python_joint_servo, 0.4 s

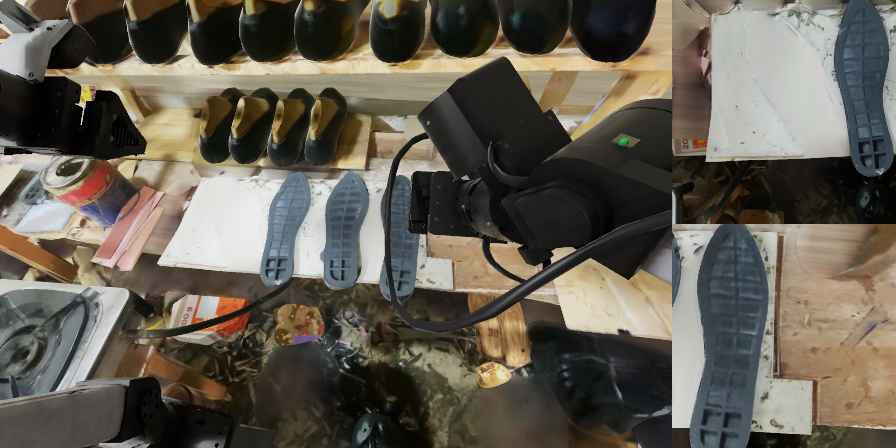R joints 47 92 81 -48 20 36, 316 -61 201, 58 10 -81, 10 -99 -6, 93. L joints 13 75 97 -83 6 9, 268 357 316, 49 1 -87, 3 -100 1, 93. Camera 42 1 556, 53 21 -82, 21 -97 -11
right.servo_j([0.814, 1.606, 1.418, -0.845, 0.356, 0.624])
right.gripper.move(0.093)
left.servo_j([0.232, 1.309, 1.696, -1.457, 0.109, 0.162])
left.gripper.move(0.093)

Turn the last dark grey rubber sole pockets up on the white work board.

right.servo_j([0.813, 1.612, 1.430, -0.858, 0.352, 0.624])
right.gripper.move(0.094)
left.gripper.move(0.094)
